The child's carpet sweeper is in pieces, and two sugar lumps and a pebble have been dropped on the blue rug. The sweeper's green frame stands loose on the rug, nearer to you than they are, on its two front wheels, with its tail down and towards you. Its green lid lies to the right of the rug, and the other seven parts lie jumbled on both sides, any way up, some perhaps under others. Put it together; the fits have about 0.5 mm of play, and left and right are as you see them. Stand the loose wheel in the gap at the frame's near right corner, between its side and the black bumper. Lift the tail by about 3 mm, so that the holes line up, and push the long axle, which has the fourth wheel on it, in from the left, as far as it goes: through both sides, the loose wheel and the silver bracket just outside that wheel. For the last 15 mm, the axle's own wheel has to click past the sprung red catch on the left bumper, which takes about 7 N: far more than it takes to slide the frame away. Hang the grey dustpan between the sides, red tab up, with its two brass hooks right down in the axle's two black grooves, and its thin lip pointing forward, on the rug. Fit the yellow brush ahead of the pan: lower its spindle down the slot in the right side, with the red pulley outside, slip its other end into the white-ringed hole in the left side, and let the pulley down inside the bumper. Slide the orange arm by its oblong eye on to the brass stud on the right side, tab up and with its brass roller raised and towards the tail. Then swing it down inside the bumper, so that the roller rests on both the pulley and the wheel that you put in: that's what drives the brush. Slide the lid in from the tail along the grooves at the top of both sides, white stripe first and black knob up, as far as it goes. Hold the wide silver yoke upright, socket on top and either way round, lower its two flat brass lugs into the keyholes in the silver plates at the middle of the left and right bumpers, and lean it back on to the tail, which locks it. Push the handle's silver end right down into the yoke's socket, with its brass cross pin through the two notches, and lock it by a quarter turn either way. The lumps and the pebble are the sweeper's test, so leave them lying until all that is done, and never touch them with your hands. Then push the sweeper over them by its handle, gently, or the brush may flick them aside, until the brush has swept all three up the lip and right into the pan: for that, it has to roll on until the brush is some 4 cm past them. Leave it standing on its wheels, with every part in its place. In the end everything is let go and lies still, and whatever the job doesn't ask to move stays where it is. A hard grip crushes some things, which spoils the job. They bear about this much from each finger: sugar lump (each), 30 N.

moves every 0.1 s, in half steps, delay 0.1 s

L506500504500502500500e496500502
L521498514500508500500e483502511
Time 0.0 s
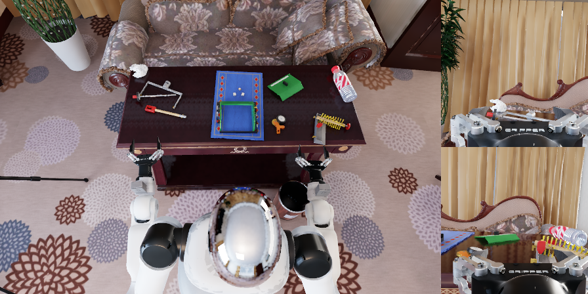C563 R606744388505501600600494495103e597755223 L426732389491489599599493508103e439749225

L546498528500518500500e462504525
L569498541498528498500e443502539
L588500547496534500500e428500552
L602500548494540502500e415494565
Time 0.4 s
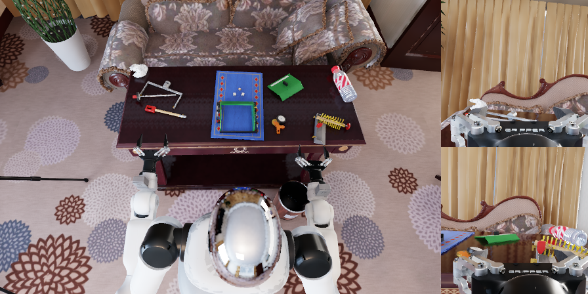C563 R606744388505501600600494495103e597755223 L437731395506490599599492493103e431749231

L616504545492546505500e404484576
L619508539491548509500e397472587
L619516529485550511500e393458595
L610524517481552516500e394440601
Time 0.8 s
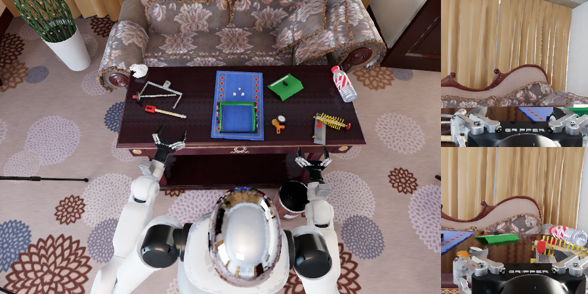C563 R606744388505501600600494495103e597755223 L461732403538497592592494462103e412745247

L593532505480550520500e396420601
L566542497476544522500e404400598
L537546489472540526500e413382591
L505544486470534530500e424366582
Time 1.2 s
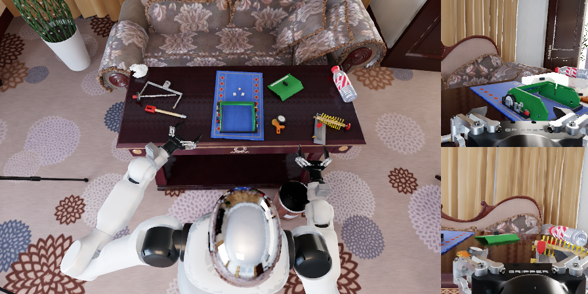C563 R606744388505501600600494495103e597755223 L479738403567517572574496433103e392727266

L473538486470526530500e439352569
L443528485468518531500e454342552
L415514485468510531500e471336534
L393494489470502530500e487336517
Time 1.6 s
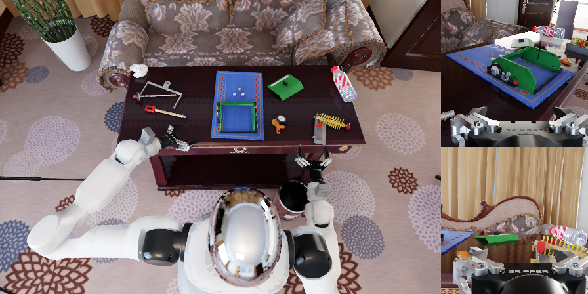C563 R606744388505501600600494495103e597755223 L473744399572545552561493421103e380698279

L377480490472494528500e502348498
L377458490476490524500e515356487
L375444488480484520500e526362474
L379432488483480517500e533376465
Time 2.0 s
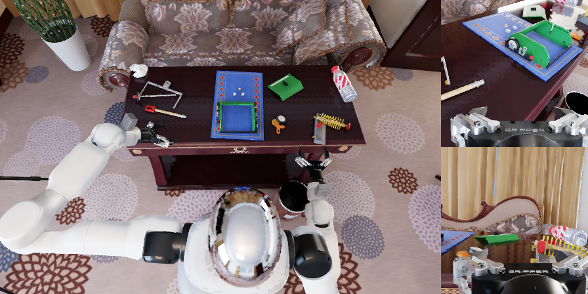C563 R606744388505501600600494495103e597755223 L451738396561566543566488426103e381666279

L388428485487480513500e539392461
L404424484491480511500e539410459
L416432483493480509500e537426461
L435440485496484506500e533442465
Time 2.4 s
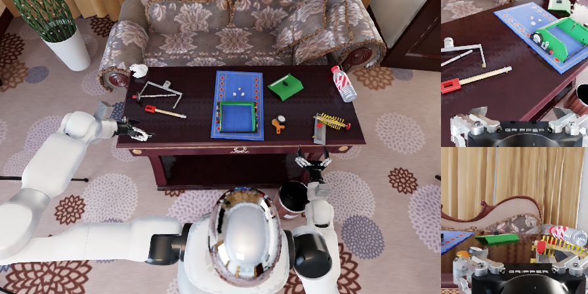C563 R606744388505501600600494495103e597755223 L430723392549575544576488436103e388645272

L451456488498488504500e526460474
L471474492498492502500e515478485
L488490495e505492494
L498498498
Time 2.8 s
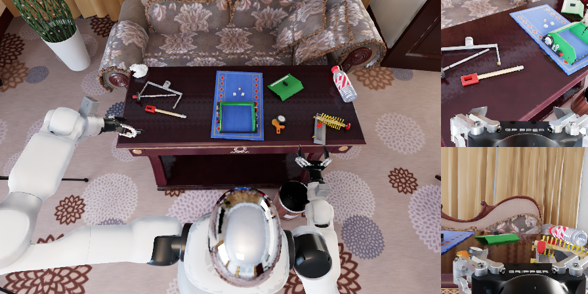C563 R606744388505501600600494495103e597755223 L422715390544577547581489442103e392638267

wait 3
R494500504500498500500e504500504
R477502514498490500500e521500512
R454506528496480500500e542500529
R435508539494472500500e562496543
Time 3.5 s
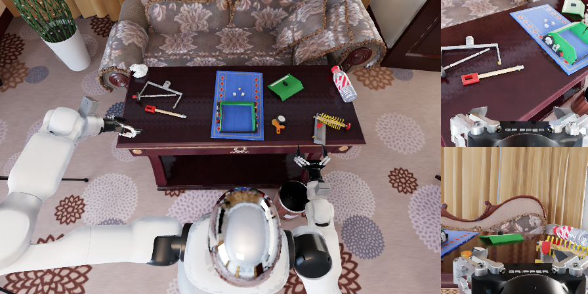C563 R603744389500502600600495500103e601754225 L422715390544577547581489443103e392638267

R418512547492466499500e579492560
R407516546488458495500e594482573
R403522540483454493500e603468582
R412524533481454489500e610452589
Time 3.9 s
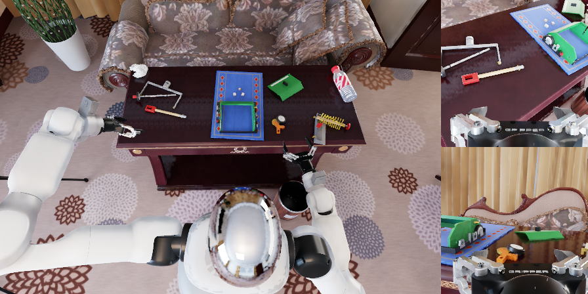C563 R585747398474509596596495527103e617751237 L422715390544577547581489443103e392638267

R426532522477454488500e610432593
R451534512473456484500e608412594
R482534501468462478500e599392588
R516528495466468477500e589372579
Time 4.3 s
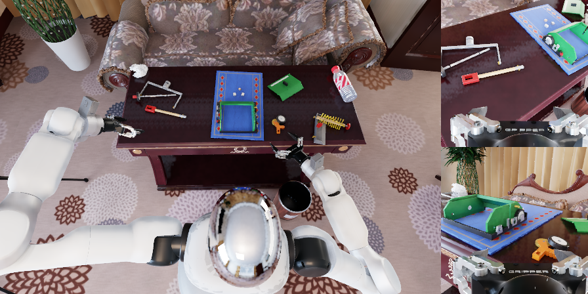C563 R571753401446529579582495557103e638736254 L422715390544577547581489443103e392638267

R547516488466476477500e573358564
R581502485466484477500e558346547
R605480481466494477500e541338531
R625458480468502478500e525336512
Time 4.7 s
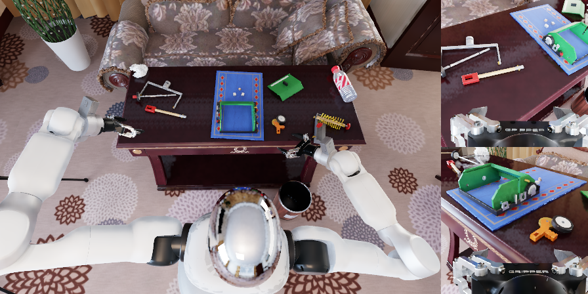C563 R580755397441555558570501571103e652707266 L422715390544577547581489443103e392638267

R631436477472508482500e508342495
R638420475475516486500e492356477
R626404472479520490500e481370467
R616396469485522493500e473382458
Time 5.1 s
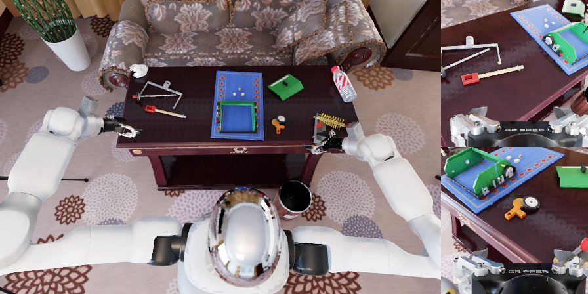C563 R605742391450572548575508566103e654677265 L422715390544577547581489443103e392638267

R602398466492522497500e468400452
R588408467494522496500e466420453
R568420470496518498500e469438460
R546438476498514500500e475456470
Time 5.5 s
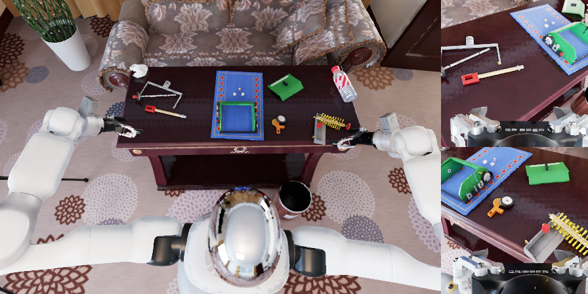C563 R623722384459576550584511554103e648658257 L422715390544577547581489443103e392638267

R529464486498510500500e484476481
R511486493e493492493
R504498500
R500500500
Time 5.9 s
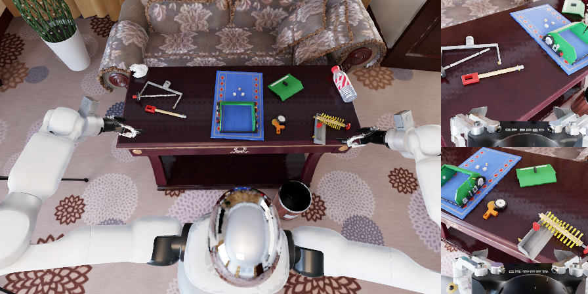C563 R628716382461577551587511549103e645653253 L422715390544577547581489443103e392638267

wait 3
R491506507502490494500 L528504502500504500500
R483512513503482486500 L558506503500508502500
R477512516503482484500e484456531 L574510500500512502500e524460524
R475512516503482484493e475440534 L576512500500512502500e534448529
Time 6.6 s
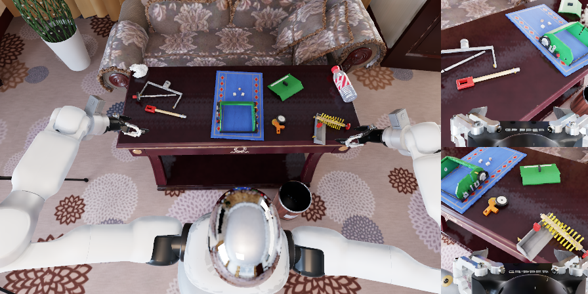C563 R626717383462578549583505555103e645652256 L429715391545577546579490440103e393637269

R479518514500480480493 L570512500500510506500
R477520514501480482495 L572512498500510504500
R475514514501480484495e479458536 L574510498500512504500e527466532
R475514516503480482500e473452536 L574510500500512504500e535458537
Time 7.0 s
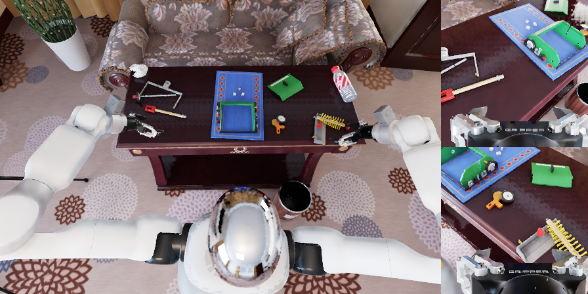C563 R622720387466582546575494566097e642644262 L443717392546578544575492435103e397630274

R481516516501482482500 L570510500500510506500
R477518514501480484495 L572512500498510504500
R475516516503480482500 L576510500498512504500
R475514516503480482500 L570510500500510504500e531472538
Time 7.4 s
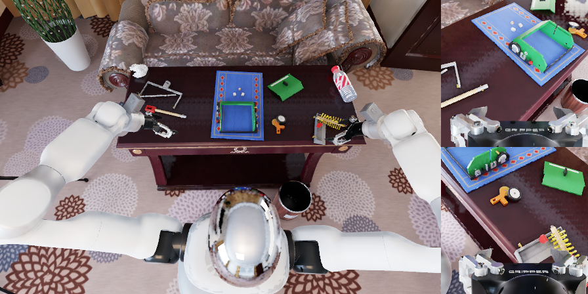C563 R618723390471585543564484575092e638637269 L457718393546579540571495430103e403624282

R475514514501480482495 L570510498500510504500e535470537
R477514516503480482500 L570512500500510504500
R475514516503480484500 L570510500500510502500
R475516514501480484500 L570508500500512502500
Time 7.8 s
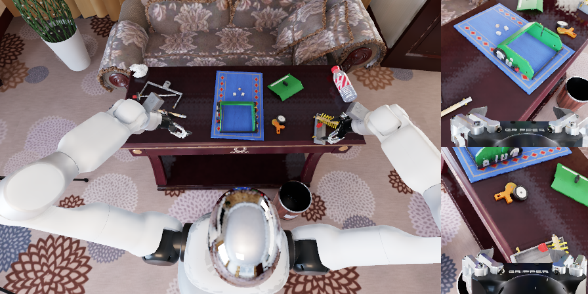C563 R613726393476588541551475583087e636634275 L471720393546580538567497425103e409619289

R475514516503480482500 L572508502500512504500
R475514516503480484500 L570508502500510504500e541478541
R475516514501480484493 L572508500500510504500e543480541
R477516516501480482493 L572510502500510504500
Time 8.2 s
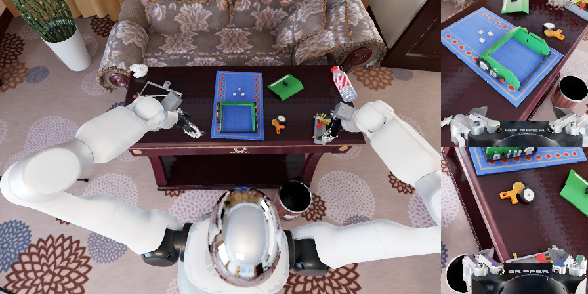C563 R609728396481590539535469588086e632631281 L485721394547581535561498421103e415616297

R475514516503480482494 L570510502500510504500
R471516518502478480494 L538504503502506502500
R468520521502474476500 L510500503
R464522523504470474494
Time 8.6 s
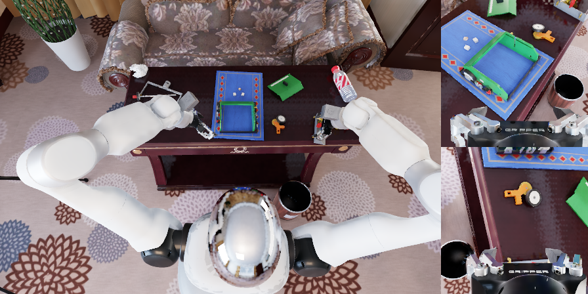C563 R605731400489592539517463592078e627627288 L496723394547582532557500418103e421614304

R464524521502470476500
R464524521502470476494
R464522523502470474495
R464522521502472474493
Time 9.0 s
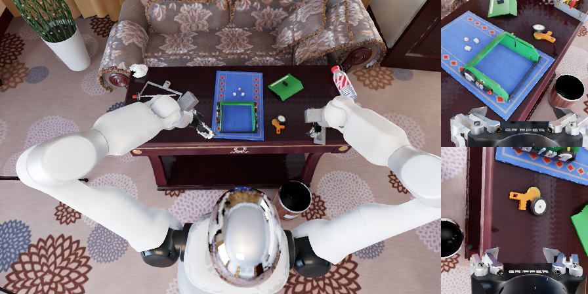C563 R599735405498592540491460591072e620623297 L496723394547582533557500418103e421614304

R464522523502470476495
R464524521502470476495
R466524523504472474500
R464524521502472474500
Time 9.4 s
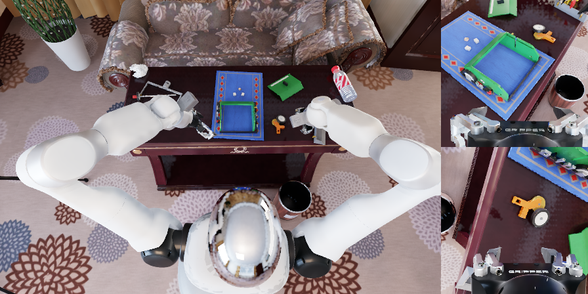C563 R592739410507590542465462586066e611621306 L496723394547582533557500418103e421614304

R464524521502470474500
R464522523502470476500
R464524521502472476500
R477516512501484486500
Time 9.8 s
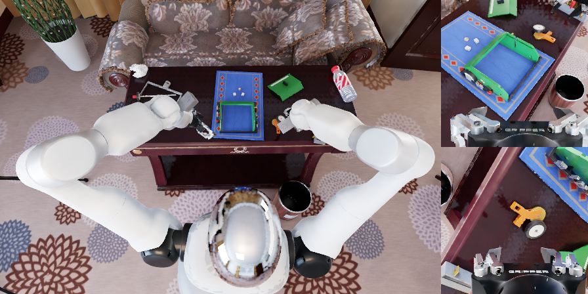C563 R586743415514587547442469575065e601620314 L496723394547582533557500418103e421614304

R481514510501484486500
R481512516503482484500
R479516514501482484500e488512525
R487510507499490492500e511514515
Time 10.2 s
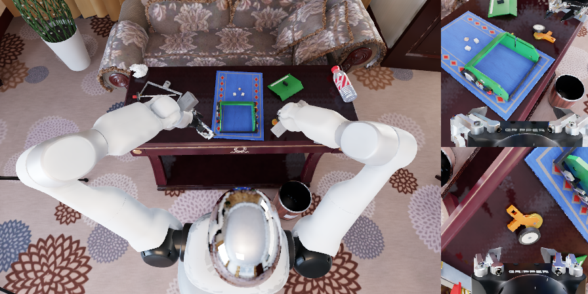C563 R582746418518585550430476567065e594620319 L496723394547582533557500418103e421614304

R486508505500492496500
R489506509501492492500
R487508509501490490500
R487506509501490492500e507512513
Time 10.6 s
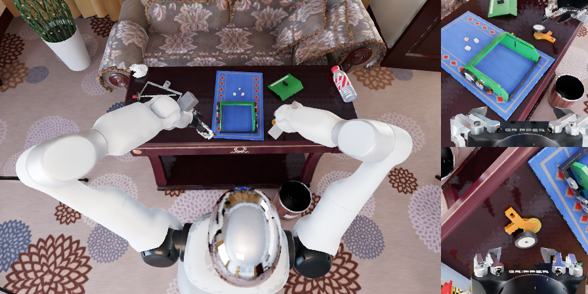C563 R580748419520584551425480562065e594622322 L496723394547582533557500418103e421614304

R487506509501490492500e515516513
R487508507502492494500
R490506505500494496500
R496502502
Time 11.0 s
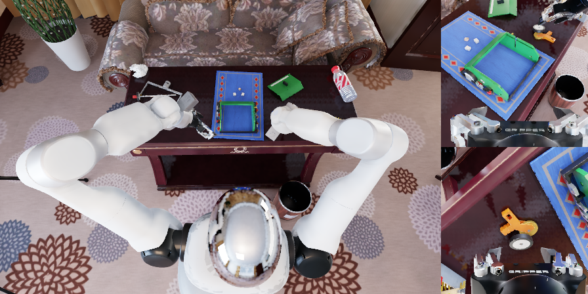C563 R578749421521582553420483558065e594624324 L496723394547582533557500418103e421614304

hold
hold
hold
R503516512500500498500
R506528520500500494500
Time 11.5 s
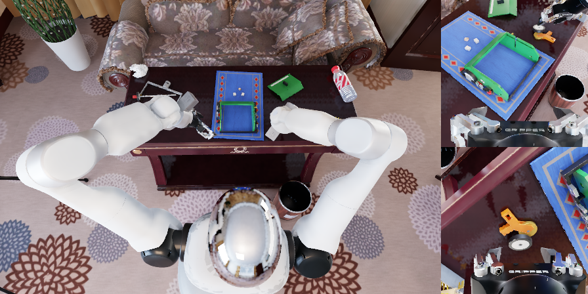C563 R578749422521582553419484557065e594624325 L496723394547582533557500418103e421614304

R508530521498498494500
R505518514e518524519
R509514511e527526514
R503516510500502500500
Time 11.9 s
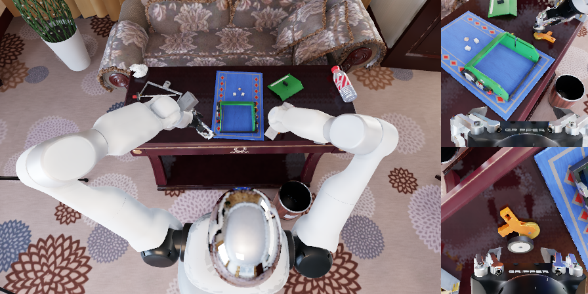C563 R579754425523582553418487556065e593628329 L496723394547582533557500418103e421614304

R503514510
R503512510
R503510510e519520511
R503510510e523522510
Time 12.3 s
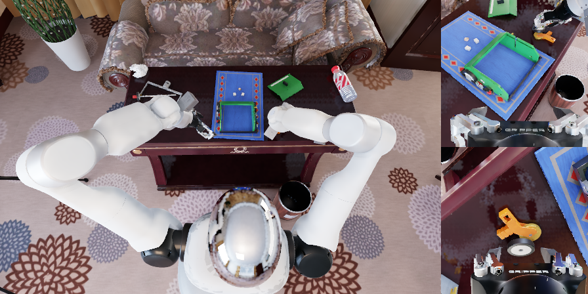C563 R579756426524582552419488557065e594630331 L496723394547582533557500418103e421614304

R503514508
R502510506
R502504504500500498460
R502500502500500498460
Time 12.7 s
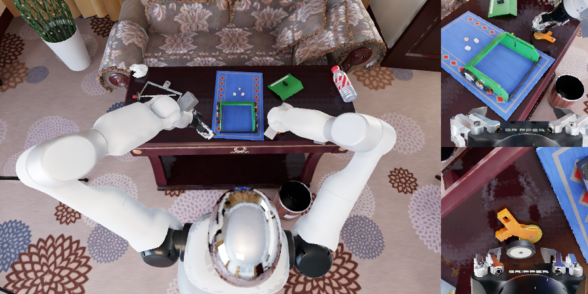C563 R580759428524582552418488556060e597634333 L496723394547582533557500418103e421614304

R502500500500500500460e510504499
R502500500500500500460e512506499
R500500500500500500460
R500500500500500500460
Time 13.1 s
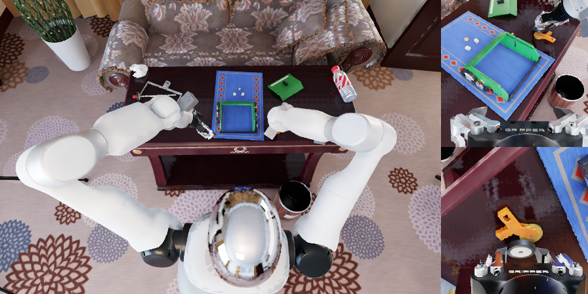C563 R580759428525582552418489556045e598634333 L496723394547582533557500418103e421614304

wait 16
R500468500
R500438500
R490422501497504508490
R482428497491510517490
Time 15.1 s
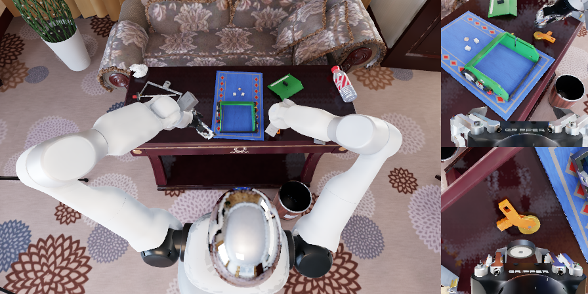C563 R580752427524583551419489557045e599631330 L496723394547582533557500418103e421614304

R478452498488514525490
R474474498486516529490
R473488494484518529490
R471490494484518529490
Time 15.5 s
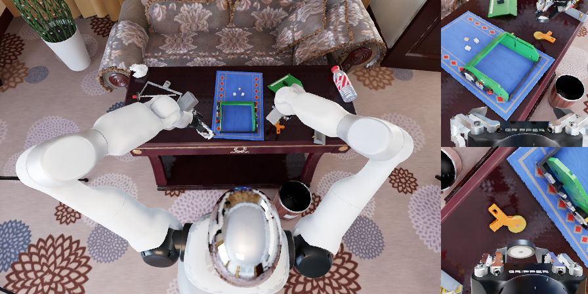C563 R575744425514591540428482567045e604630326 L496723394547582533557500418103e421614304

R472490496484516531490
R473490494484516531490
R475490494484518529490
R473490494484518529490
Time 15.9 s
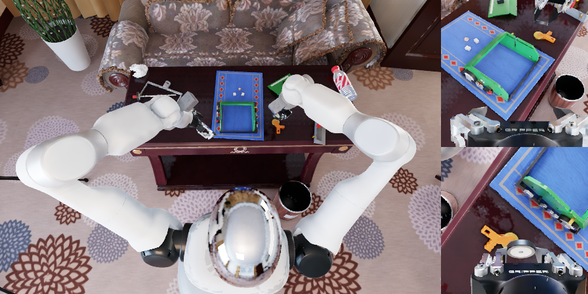C563 R569743423497596527442476578045e608634327 L496723394547582533557500418103e421614304

R473492494484518529490
R473492494482518530490
R473492494482516532490
R474492496484516531490
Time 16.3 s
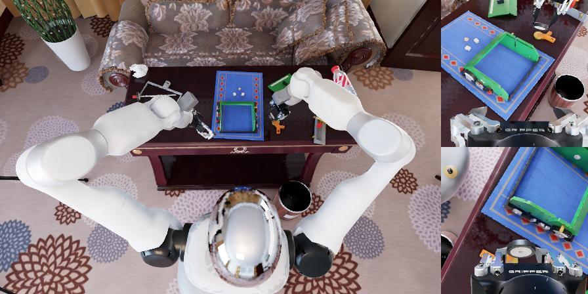C563 R563742420479596516457476587045e613639328 L496723394547582533557500418103e421614304

R475492494484518529490
R473492492482518530490
R473492492482518530490
R475494494484518529490
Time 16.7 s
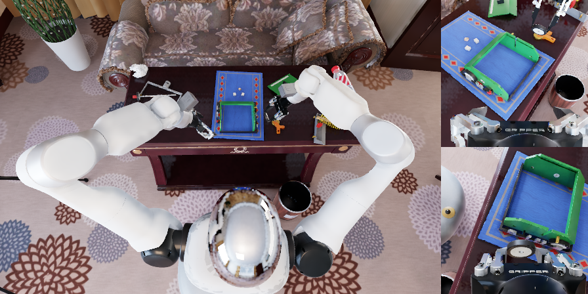C563 R557740418460591508474480594045e617645329 L496723394547582533557500418103e421614304

R475492492484516529490
R475492490482516530490
R473494492482518530490
R473494492482518530490
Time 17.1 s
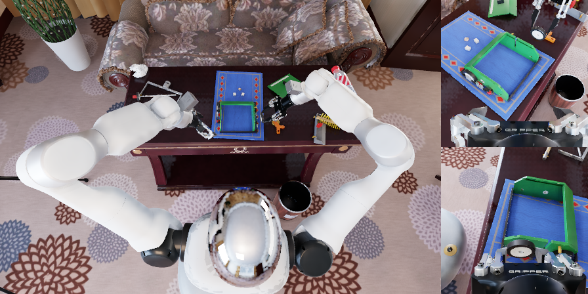C563 R552738416442581503489488599045e621651330 L496723394547582533557500418103e421614304

R483508493488512521490
R494520496495506510490
R494522498498504506490e498506504
R494516498498502504490e496502506
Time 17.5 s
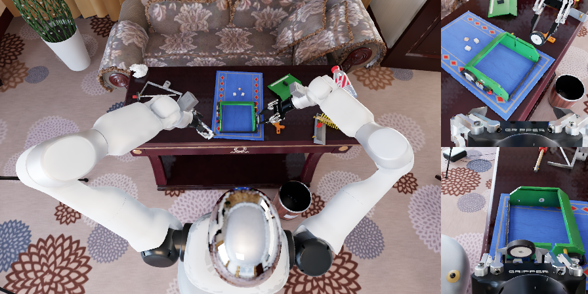C563 R549740415433574502497495600045e625656330 L496723394547582533557500418103e421614304

R498518498496500502490
R494514498498502504490
R494514498498502504490
R494514498
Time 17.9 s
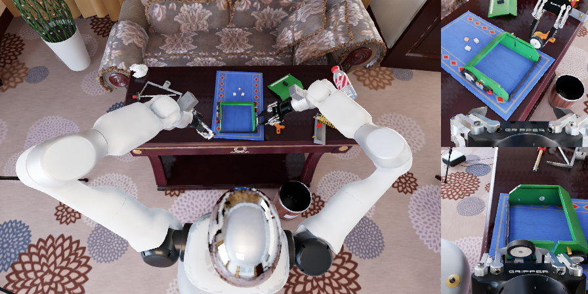C563 R548743415430572502499496600045e624657331 L496723394547582533557500418103e421614304

R498510500
hold
hold
hold
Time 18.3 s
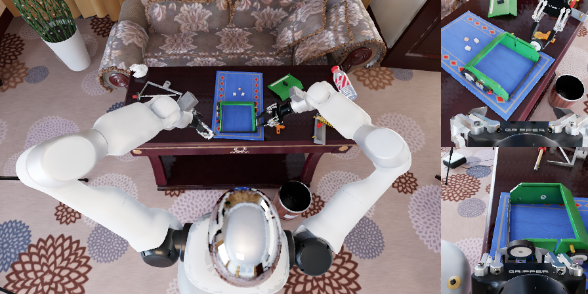C563 R548745414430571502499497600045e625658331 L496723394547582533557500418103e421614304

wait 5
R496502500500500500506
R492502501
R490504501500502498500
R490506501
